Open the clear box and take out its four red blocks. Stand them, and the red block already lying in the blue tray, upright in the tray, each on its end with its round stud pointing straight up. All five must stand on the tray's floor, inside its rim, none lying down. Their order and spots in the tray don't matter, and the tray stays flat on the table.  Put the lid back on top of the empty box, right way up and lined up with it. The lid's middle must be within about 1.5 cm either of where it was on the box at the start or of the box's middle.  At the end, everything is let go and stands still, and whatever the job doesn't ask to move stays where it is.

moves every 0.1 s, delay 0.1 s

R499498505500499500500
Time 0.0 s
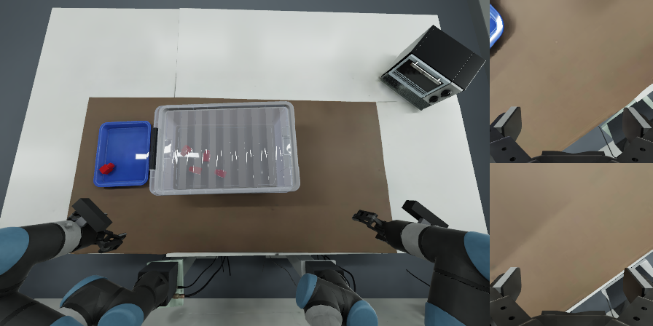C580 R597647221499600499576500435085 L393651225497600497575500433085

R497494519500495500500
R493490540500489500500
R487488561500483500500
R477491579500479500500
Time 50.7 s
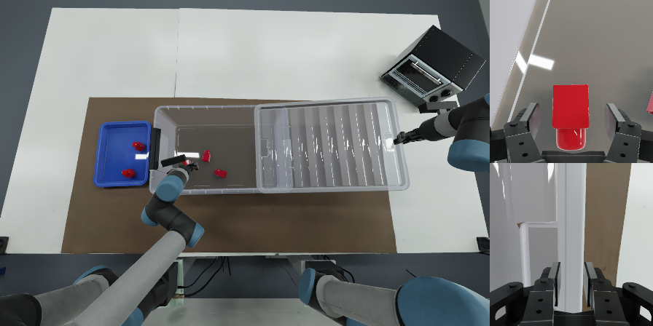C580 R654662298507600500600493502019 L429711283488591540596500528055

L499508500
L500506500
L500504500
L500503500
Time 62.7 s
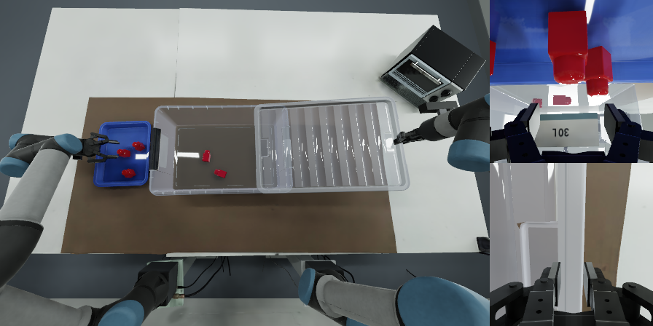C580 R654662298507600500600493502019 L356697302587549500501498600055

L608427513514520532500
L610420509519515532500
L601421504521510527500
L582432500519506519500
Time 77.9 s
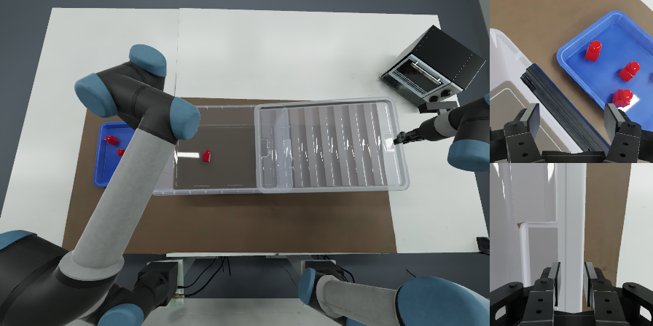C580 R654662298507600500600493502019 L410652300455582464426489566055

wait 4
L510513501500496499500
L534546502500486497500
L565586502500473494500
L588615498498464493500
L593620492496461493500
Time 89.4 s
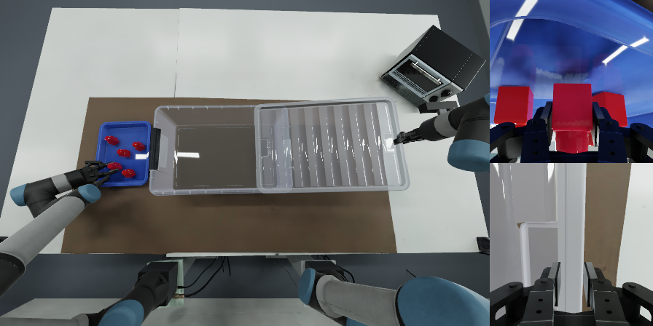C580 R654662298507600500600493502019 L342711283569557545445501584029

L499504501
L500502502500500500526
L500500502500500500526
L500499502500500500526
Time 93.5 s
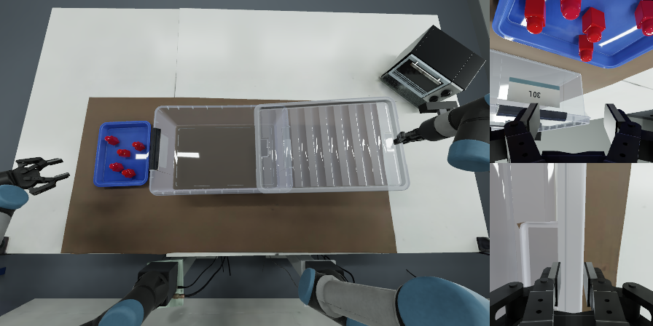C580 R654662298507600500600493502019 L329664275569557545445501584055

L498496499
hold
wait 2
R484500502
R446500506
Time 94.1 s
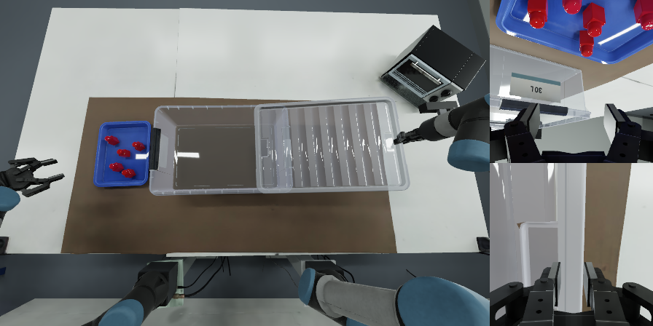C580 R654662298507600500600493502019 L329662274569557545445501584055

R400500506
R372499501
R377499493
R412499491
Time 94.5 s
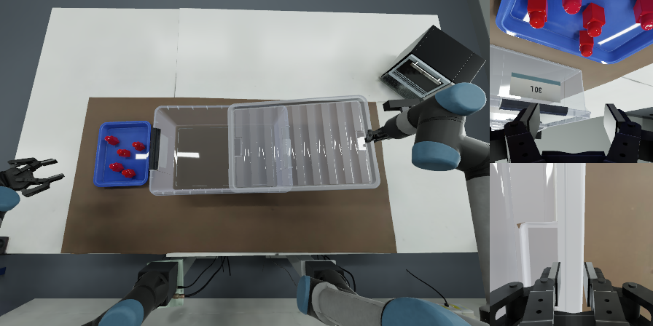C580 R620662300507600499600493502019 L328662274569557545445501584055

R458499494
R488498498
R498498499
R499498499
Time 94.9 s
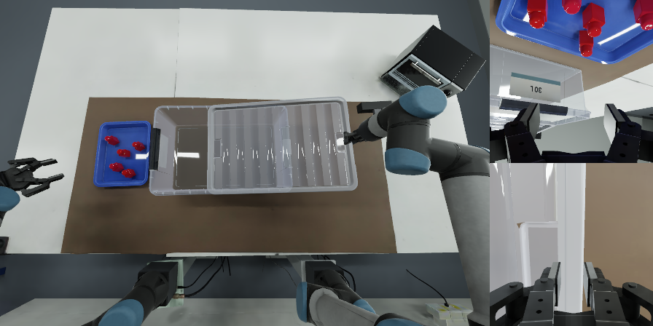C580 R604662298507600500600493502019 L328662274569557545445501584055

hold
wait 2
R485500502
R448500506
R402500508
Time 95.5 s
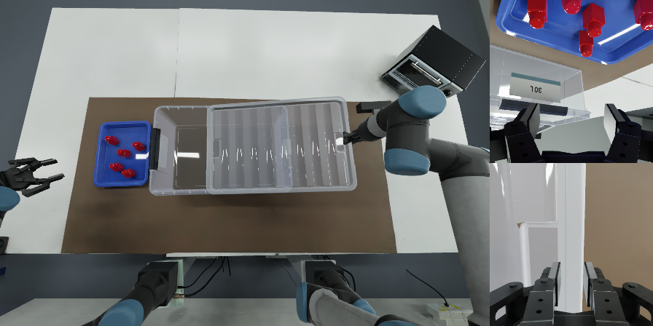C580 R600662298507600500600493502019 L328662274569557545445501584055

R373501503
R375502495
R409502492
R456503495
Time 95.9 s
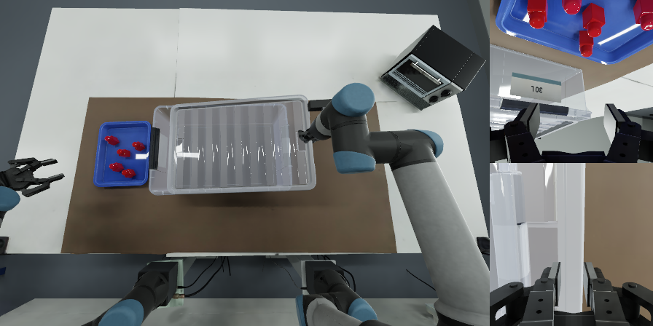C580 R559661299507600500600493502019 L328662274569557545445501584055

R489503500
R500503501
R500503501
R500503501
R500503501
R500502501
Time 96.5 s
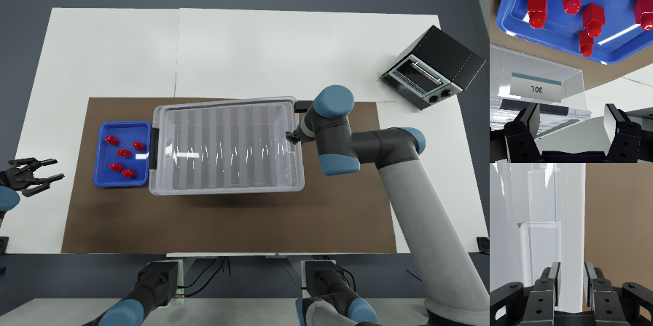C580 R552661298507600500600493502019 L328662274569557545445501584055

hold
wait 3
R500506501500500502490
R500512501500500503490
R500517502500500504490
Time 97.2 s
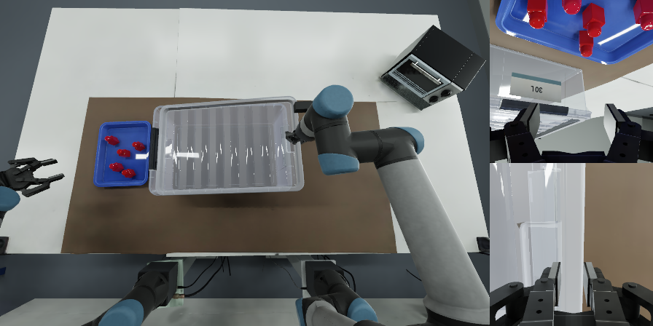C580 R552663298506600500600494502019 L328662274569557545445501584055

R500517502500501504490
R500516502500501504490
R500514501500500504490
R500509501
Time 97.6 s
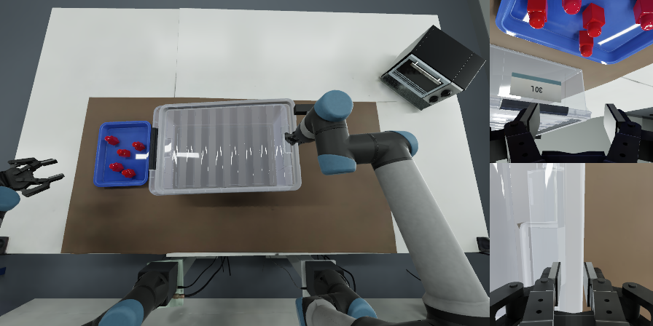C580 R552669299501600500600499502019 L328662274569557545445501584055

R501508501
R501508500
R501508500
R501506500
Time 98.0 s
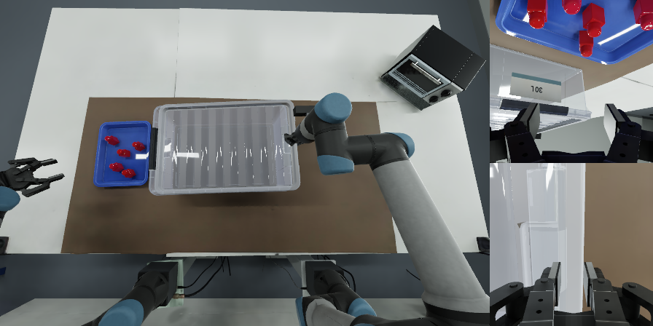C580 R552671299500600500600500502019 L328662274569557545445501584055

R501504500500500500532
R501503500500500500532
R501502500500500500532
R501502500500500500523
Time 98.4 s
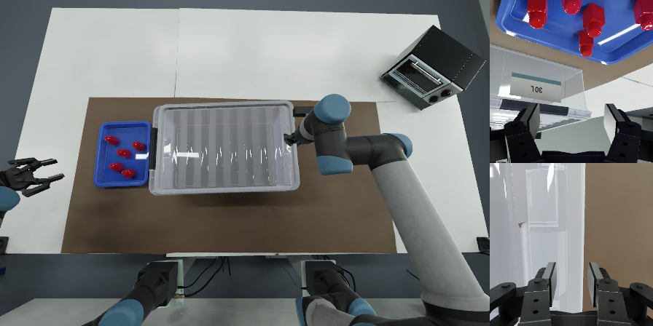C580 R552672299500600500600500502033 L328662274569557545445501584055

R501501500500500500512
hold
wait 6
R500494500500500500509
R500488499500500500509
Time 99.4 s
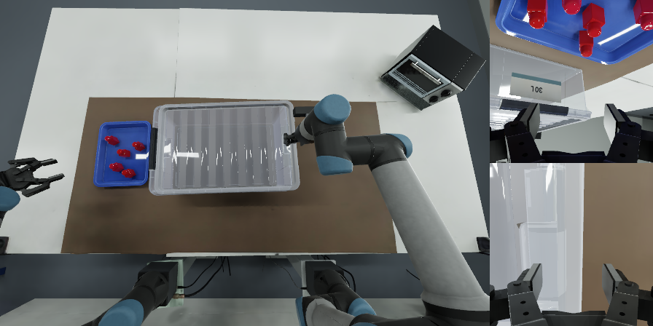C580 R552672299500600500600500502051 L328662274569557545445501584055

R500486500500500500508
R500484500500500500508
R500482501500500500508
R500482500501500500508
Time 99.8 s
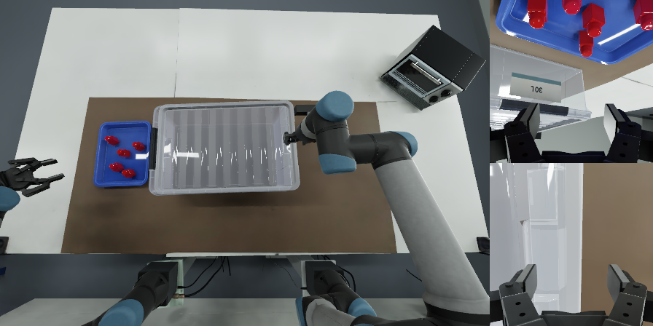C580 R552669299500600499600500502063 L328662274569557545445501584055

R500487501
R500492500
R500495501
R500495500
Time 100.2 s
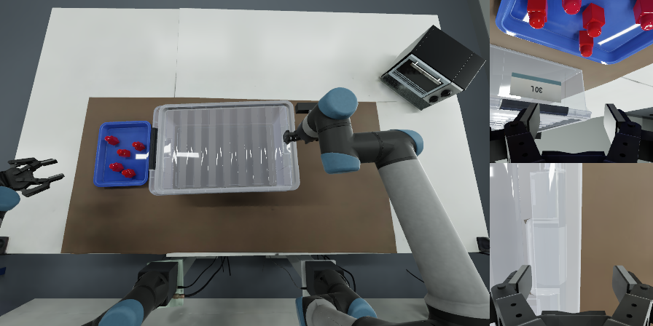C580 R552666299500600499600500502068 L328662274569557545445501584055

R500495500
R500495500
R500497500
R500498500
hold
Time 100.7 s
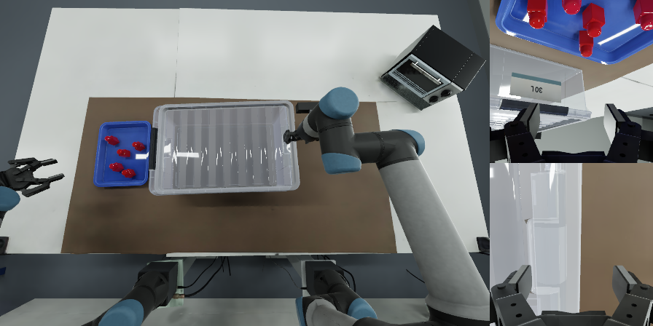C580 R552665299500600500600500502068 L328662274569557545445501584055

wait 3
R517483494
R554447478
R585418459
R577425456
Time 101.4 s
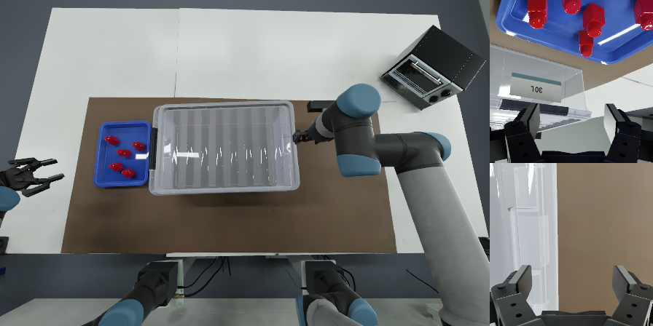C580 R563654294500600500600500502068 L328662274569557545445501584055

R540461473
R510491492
R500502500
R499503500
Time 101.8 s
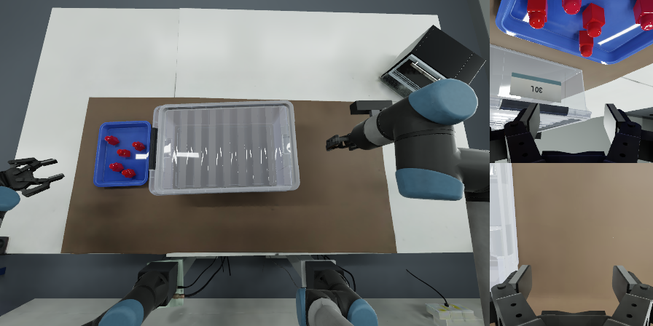C580 R578639285500600501600500502068 L328662274569557545445501584055

R499503500
R499503500
R499502500
hold
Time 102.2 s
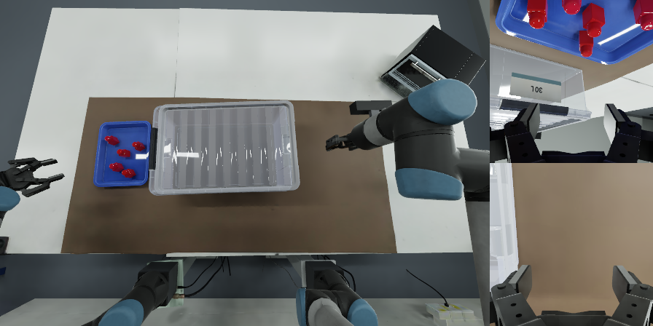C580 R578639285500600500600500502068 L328662274569557545445501584055

hold
hold
hold
hold
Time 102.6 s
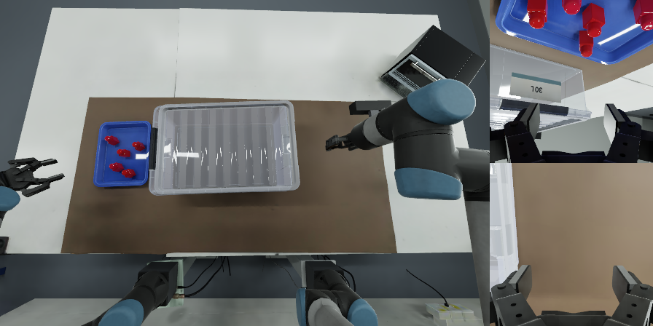C580 R578640285500600500600500502068 L328662274569557545445501584055

hold
hold
hold
hold
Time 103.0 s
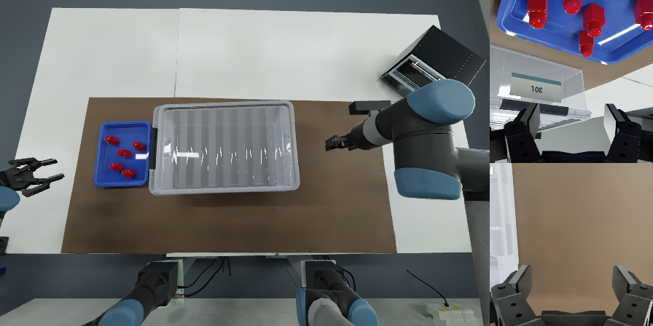C580 R578640285500600500600500502068 L328662274569557545445501584055

done
